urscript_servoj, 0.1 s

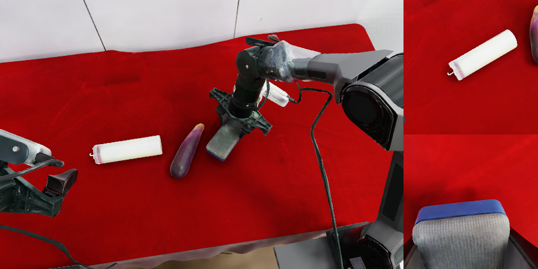R joints 24 119 -74 10 53 68, 314 -114 45, -12 13 -98, -74 -67 0, 49. L joints -25 39 -45 2 60 3, 178 236 292, 59 -26 -76, -46 -88 -5, 100. Camera -4 15 715, 42 -6 -90, -15 -99 0
servoj([0.4254, 2.0712, -1.2996, 0.1697, 0.9175, 1.1908]) # right
rq_move(130) # right
servoj([-0.4386, 0.6747, -0.7804, 0.0419, 1.0559, 0.0537]) # left
rq_move(0) # left

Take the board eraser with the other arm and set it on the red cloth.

servoj([0.4345, 2.0110, -1.3379, 0.1686, 0.9623, 1.2201]) # right
rq_move(178) # right
servoj([-0.5472, 0.8885, -0.8833, 0.1073, 1.0012, 0.0170]) # left
